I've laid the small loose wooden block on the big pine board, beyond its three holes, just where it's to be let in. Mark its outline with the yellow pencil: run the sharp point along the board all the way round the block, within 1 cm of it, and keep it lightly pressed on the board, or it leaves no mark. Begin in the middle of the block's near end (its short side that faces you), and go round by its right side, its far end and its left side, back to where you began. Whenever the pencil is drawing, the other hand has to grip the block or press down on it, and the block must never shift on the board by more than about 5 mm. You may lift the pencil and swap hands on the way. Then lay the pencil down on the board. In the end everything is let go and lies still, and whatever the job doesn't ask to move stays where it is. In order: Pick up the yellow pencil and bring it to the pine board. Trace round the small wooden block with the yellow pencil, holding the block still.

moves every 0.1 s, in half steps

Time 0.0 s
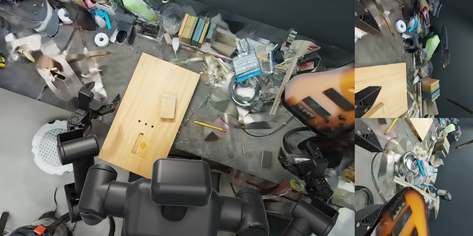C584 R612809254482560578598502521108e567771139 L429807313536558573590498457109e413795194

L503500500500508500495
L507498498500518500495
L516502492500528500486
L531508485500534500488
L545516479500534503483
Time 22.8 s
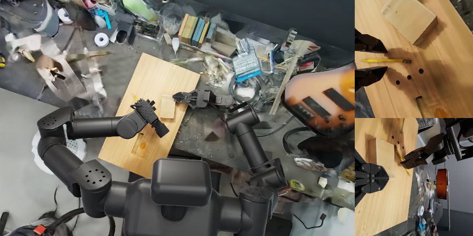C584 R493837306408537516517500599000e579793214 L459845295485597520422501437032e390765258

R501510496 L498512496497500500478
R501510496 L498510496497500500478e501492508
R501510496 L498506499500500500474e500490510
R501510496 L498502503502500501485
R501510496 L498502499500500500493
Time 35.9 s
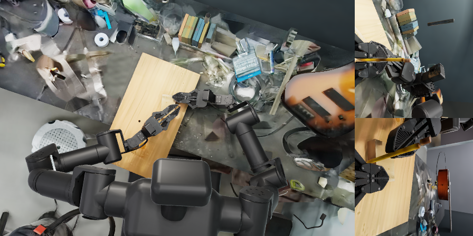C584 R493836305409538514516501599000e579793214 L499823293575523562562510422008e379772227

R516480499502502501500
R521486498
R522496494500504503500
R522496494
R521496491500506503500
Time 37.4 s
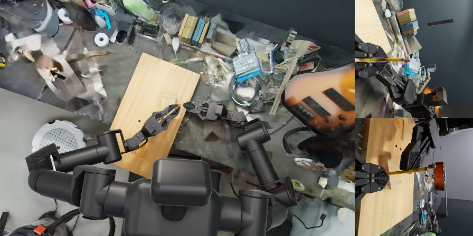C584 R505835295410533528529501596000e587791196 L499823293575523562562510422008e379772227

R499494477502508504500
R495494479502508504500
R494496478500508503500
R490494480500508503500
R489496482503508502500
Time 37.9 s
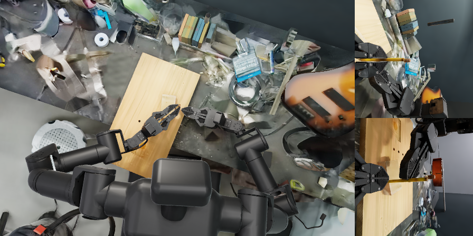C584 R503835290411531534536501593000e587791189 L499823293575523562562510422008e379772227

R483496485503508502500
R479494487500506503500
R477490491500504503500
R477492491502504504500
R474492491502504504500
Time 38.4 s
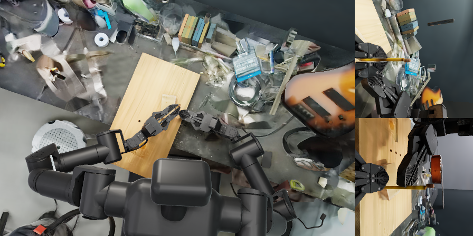C584 R499835288413529539541500591000e585791184 L499823293575523562562510422008e379772227

R473494493500504503500
R474492498500504503500
R474492498502504504500
R483492500
R483492500
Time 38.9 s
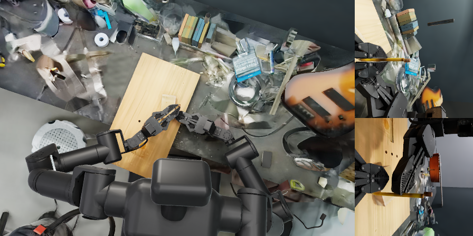C584 R494835287413528541543501590000e582792183 L499823293575523562562510422008e379772227

R483494503
R483492503502502501500
R485492507
R484494505
R485494504
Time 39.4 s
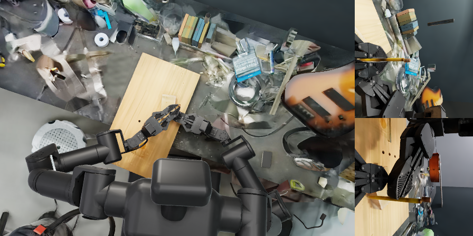C584 R490835287414528542544501590000e580793183 L499823293575523562562510422008e379772227

R489496505
R492498504
R495502504
R496502505
R496502505
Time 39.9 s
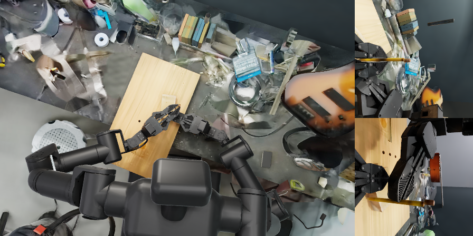C584 R489836287414528542544501590000e579794183 L499823293575523562562510422008e379772227

R496500505
R498502503
R498502503
R500504503
R502508501
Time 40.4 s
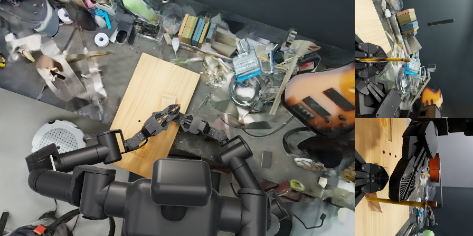C584 R488837287413527542544500590000e578794184 L499823293575523562562510422008e379772227

R503512500
R504514498
R504514498
R504514498
R504514498
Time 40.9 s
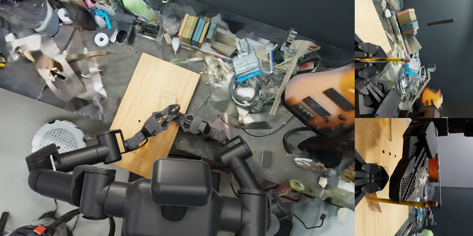C584 R488837287413526542544500590000e578794184 L499823293575523562562510422008e379772227

R504514498
R504514498
R504514498
R504514498
R504514498
R504514498
R504514498
R504514498
R504514498
R504514498
R504514498 L500508497504500501493
R504514498 L499514494508500503493
R504514498 L496522492506498502493
R504514498 L494522491504500501493
R504514498 L498516496505500504493
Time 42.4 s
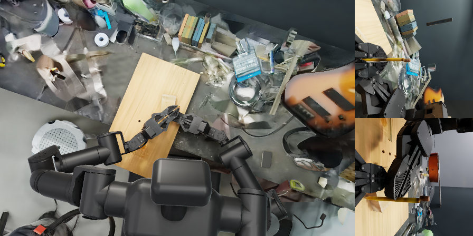C584 R488837287413526542544500590000e578794184 L498825292574520564562516423008e380773226

R504514498 L502508504508500503493
R504514498 L502508507508500503493
R504514498 L502508507508500503493
R504514498 L502508507509500504493
R504514498 L502508507509500504493
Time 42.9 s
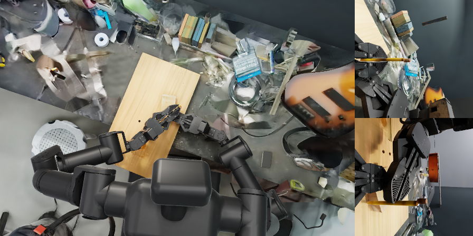C584 R488837287413526542544500590000e578794184 L499826294574516565561524424008e382775226

R504514498 L501508508509500504493
R504514498 L501508508509500504493
R504514498 L502508511
R504514498 L502508511
R504514498 L501506513
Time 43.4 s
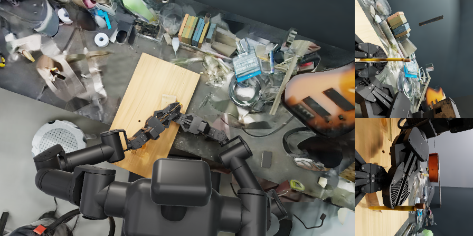C584 R488837287413526542544500590000e578794184 L500826296574514565560529426008e383777227

R504514498 L498506516
R504514498 L499508519
R504514498 L500508517
R504514498 L498506516
R504514498 L498506516
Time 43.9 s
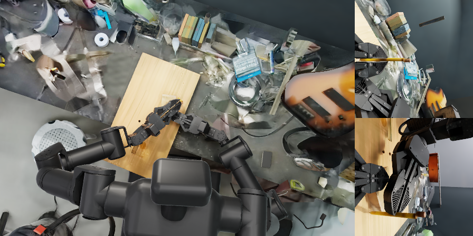C584 R488837287413526542544500590000e578794184 L501826300574514565560529425008e384778228

R504514498 L490504527485500494493
R504514498 L484502538472500487493
R504514498 L484496538472508494493
R504514498 L492492534474518501493
R504514498 L494490532475522504493e486474527
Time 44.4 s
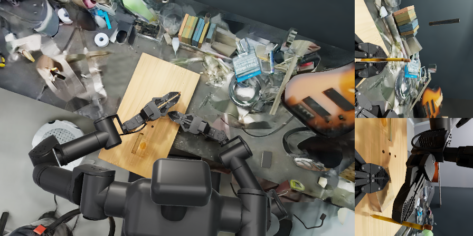C584 R488837287413526542544500590000e578794184 L499825307581525553553506416008e382773233

R504514498 L494490532478520503493e493480527
R504514498 L495492531478520503493
R504514498 L496494529476522505493
R504514498 L499498529478522506493
R504514498 L503502527480522507493
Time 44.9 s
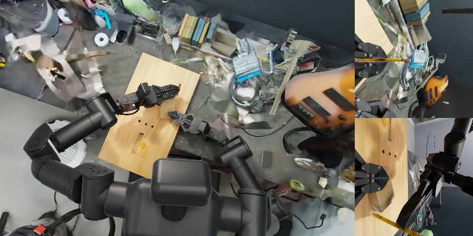C584 R488837287413526542544500590000e578794184 L499825312588538527534487407008e382769242

R504514498 L503508522479524509493
R504514498 L505512521479524509493
R504514498 L494510515488512506493
R504514498 L483508510
R504514498 L479508502
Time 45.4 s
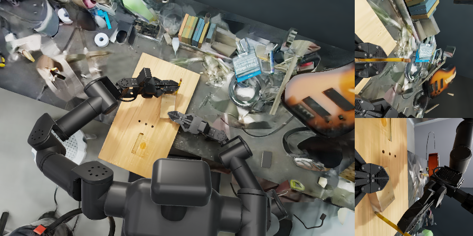C584 R488837287413526542544500590000e578794184 L498826315589544511523478405008e385768249

R504514498 L479508502
R504514498 L479508502
R504514498 L479508502
R504514498 L479508502
R504514498 L479508502
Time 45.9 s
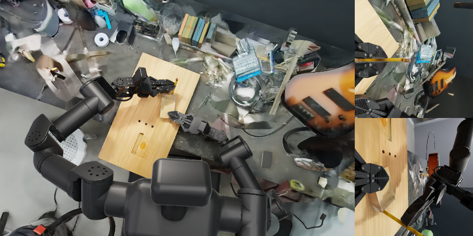C584 R488837287413526542544500590000e578794184 L494826315589544511523478405008e384767248

R504514498 L479508502
R504514498 L479508502e495504489
R504514498 L478508499e495504489
R504514498 L480508500
R504514498 L480508500
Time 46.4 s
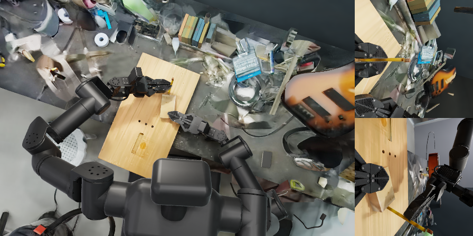C584 R488837287413526542544500590000e578794184 L490826316589544511523478405008e382766246

R504514498 L479508502
R504514498 L477508501
R504514498 L477508501
R504514498 L479508502
R504514498 L480508500
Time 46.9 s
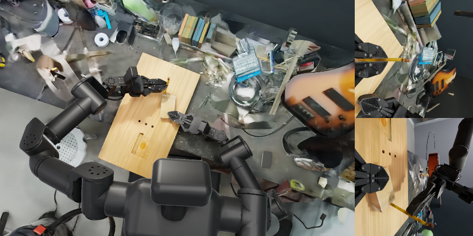C584 R488837287413526542544500590000e578794184 L486826316589544511523478405008e381765245

R504514498 L479508502
R504514498 L477508501
R504514498 L482502504495490496493
R504514498 L487494508492478494493
R504514498 L486492505490472493493
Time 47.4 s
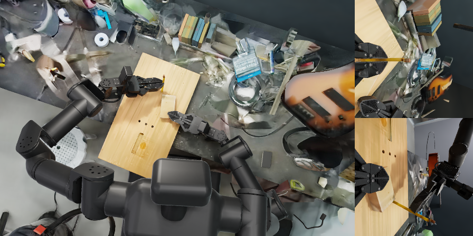C584 R488837287413526542544500590000e578794184 L482825318589542519532473409008e378763243

R504514498 L483494500491470491493
R504514498 L488500496495480494493
R504514498 L490504493495484494493
R504514498 L490500500494480491493
R504514498 L487504498493478492493
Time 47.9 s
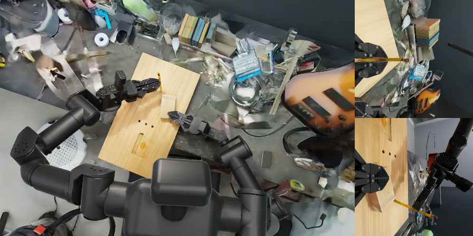C584 R488837287413526542544500590000e578794184 L479824319586537534547467418008e375761238

R504514498 L488506496495478494493
R504514498 L490506497495480494493
R504514498 L489508495493482492493
R504514498 L494504495496490495493e500510480
R504514498 L498504496e502510487
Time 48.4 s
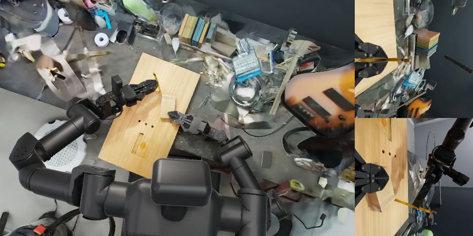C584 R488837287413526542544500590000e578794184 L476825319582535546557461428008e374761233

R504514498
R504514498
R504514498
R504514498
R504514498
R504514498
R504514498
R504514498
R504514498
R504514498
R504514498
R504514498
R504514498 L500508503
R504514498 L499514504496500499493
R504514498 L498516503
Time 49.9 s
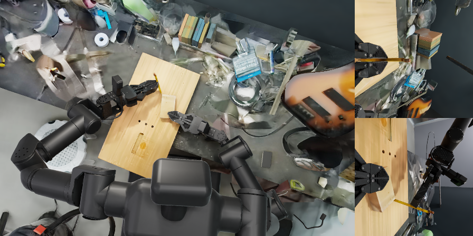C584 R488837287413526542544500590000e578794184 L476827319582535545557459429008e374763233

R504514498 L496512502
R504514498 L494508491
R504514498 L491508481
R504514498 L493508475
R504514498 L497508473
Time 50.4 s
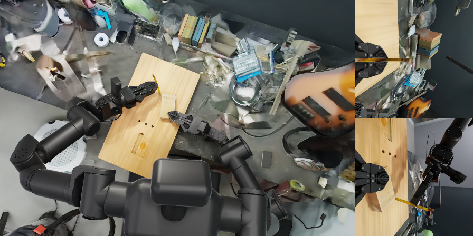C584 R488837287413526542544500590000e578794184 L475827317582534546557459429008e374762232

R504514498 L497508473
R504514498 L497508473
R504514498 L496508472
R504514498 L496508472
R504514498 L497508473
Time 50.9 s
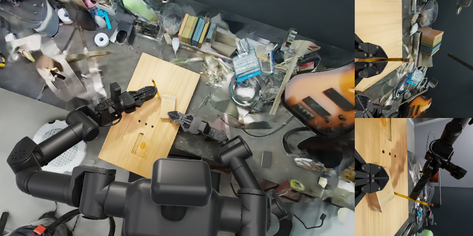C584 R488837287413526542544500590000e578794184 L475827312582534546557459429008e372760230

R504514498 L497508473
R504514498 L497508473
R504514498 L497508473
R504514498 L497508473
R504514498 L496508472
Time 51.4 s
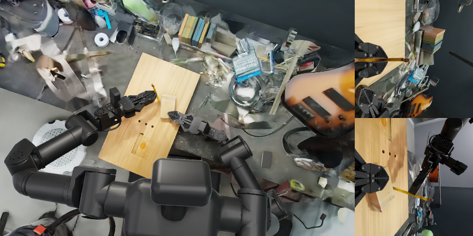C584 R488837287413526542544500590000e578794184 L474827307582534546557459429008e370757228

R504514498 L496508472
R504514498 L497508473
R504514498 L497508473
R504514498 L496508472
R504514498 L496508472
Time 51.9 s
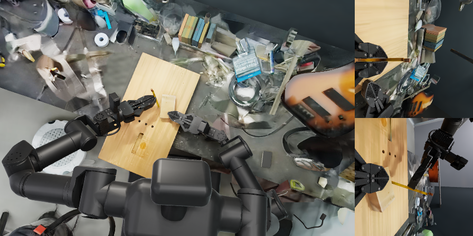C584 R488837287413526542544500590000e578794184 L473827302582534546557459429008e369755227

R504514498 L497508473
R504514498 L497508473
R504514498 L496508472
R504514498 L494508474
R504514498 L494508474
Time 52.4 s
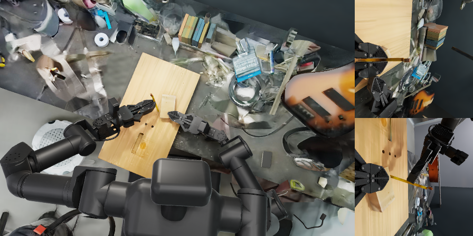C584 R488837287413526542544500590000e578794184 L473827297582534546557459429008e368753226

R504514498 L496508472
R504514498 L497508473
R504514498 L499504464511498505493
R504514498 L500500456526496509493
R504514498 L508500449529496511493
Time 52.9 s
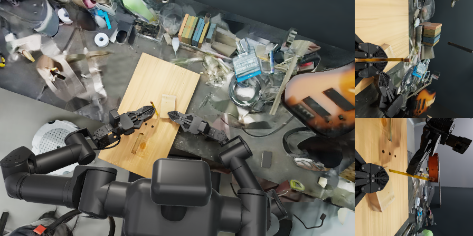C584 R488837287413526542544500590000e578794184 L473826290579531552560473425008e368752224

R504514498 L514502451528498513493
R504514498 L519496457527500517493
R504514498 L522492464525498520493e500504480
R504514498 L523492465525500520493e501508478
R504514498 L523494465527500520493
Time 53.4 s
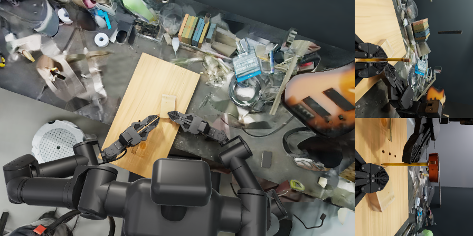C584 R488837287413526542544500590000e578794184 L477825282574530560563501422008e368754219

R504514498 L522502474527500520493
R504514498 L524506478526500519493
R504514498 L516510482521500513493
R504514498 L509514484516500509493
R504514498 L508514493507500508493
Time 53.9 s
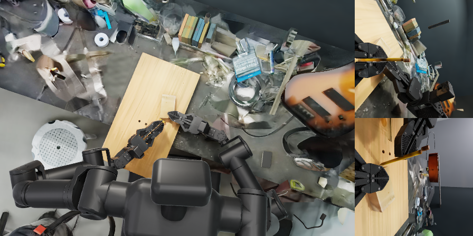C584 R488837287413526542544500590000e578794184 L482826277570526567560529425008e370760215

R504514498 L512506497
R504514498 L512506497
R504514498 L512506494
R504514498 L512506494
R504514498 L514506495
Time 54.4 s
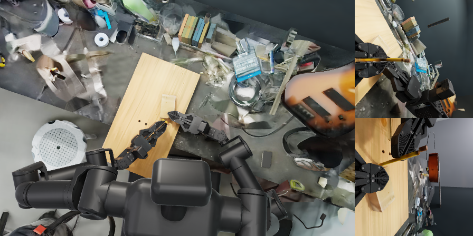C584 R488837287413526542544500590000e578794184 L485826276570526567560529426008e372763214

R504514498 L514506495
R504514498 L514506495
R504514498 L512506494
R504514498 L512506494
R504514498 L512506494
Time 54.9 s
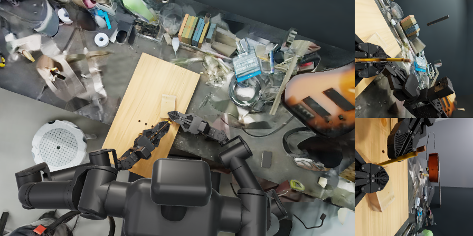C584 R488837287413526542544500590000e578794184 L488826276570526567560529426008e373765213

R504514498 L514506495
R504514498 L508506496
R504514498 L508506496
R504514498 L509506494
R504514498 L509506494
